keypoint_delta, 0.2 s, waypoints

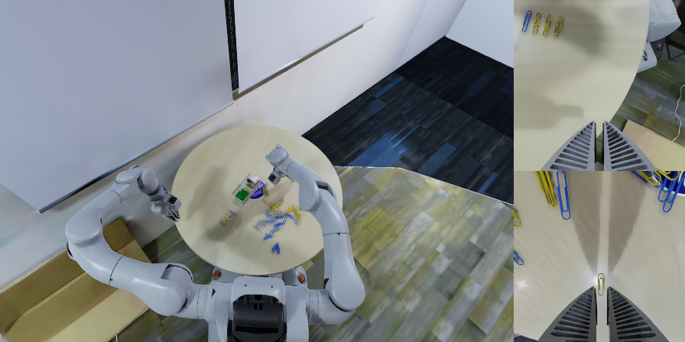R 193 1280 823, 32 91 25, -62 0 78, 15. L -373 1242 577, 17 98 -6, -38 1 -92, 9. Camera 1317, 0 83 56, 100 0 0

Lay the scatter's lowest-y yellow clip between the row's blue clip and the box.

R503505502503499500497498506 L500500500498500496501500504
